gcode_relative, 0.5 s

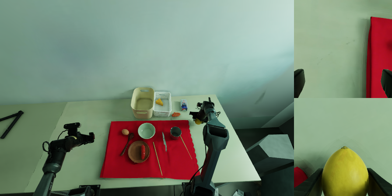R 441 -437 51, 12 -2 -99, -42 -91 -3, 53. L 266 328 217, 56 6 -83, 11 -99 0, 100. Camera -76 -53 920, 67 0 -75, -3 -100 -3

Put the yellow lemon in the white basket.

T1 G91 G1 X-0.3 Y-0.2 Z2.8 A0.0 B0.0 C0.0 S46.6
